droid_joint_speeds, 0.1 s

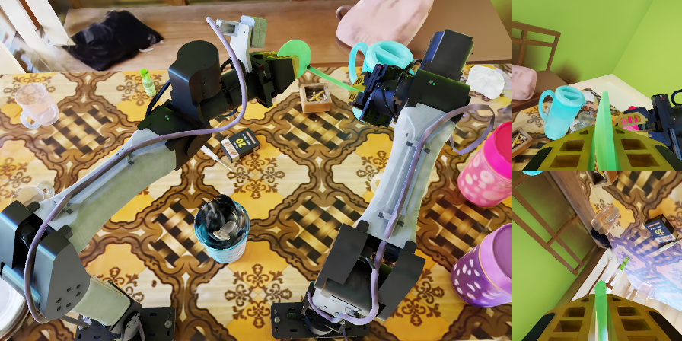R joints -28 84 91 -61 -40 91, 353 -267 320, 70 36 -62, -72 40 -58, 7. L joints -36 88 76 11 22 -26, 359 -140 395, 53 -85 -2, -75 -48 45, 9. Camera -121 -70 878, 49 -1 -87, -3 -100 -1

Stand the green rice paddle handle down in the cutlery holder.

[0.00, 0.00, 0.00, 0.00, 0.00, 0.00, 0.72, 0.00, 0.00, 0.00, 0.00, 0.00, 0.00, 1.00]
